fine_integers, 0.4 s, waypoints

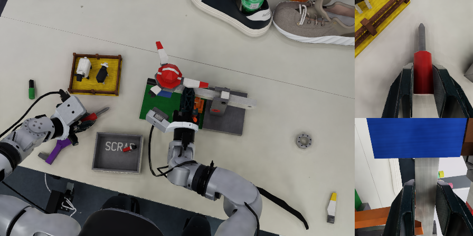R 401 4 118, 98 19 1, 1 -13 99, 18. L 289 237 14, 55 -44 -71, -62 -79 1, 18. Camera 79 -60 947, 28 8 -96, 27 -96 0
40092,406,11761,12130,12831,14487,1800,28866,23682,1402,25388,-8754,10481,1777

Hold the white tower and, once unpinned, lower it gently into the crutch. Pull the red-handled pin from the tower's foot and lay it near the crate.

40192,208,10832,11315,13309,13573,448,28920,23741,1442,25397,-8695,10515,336
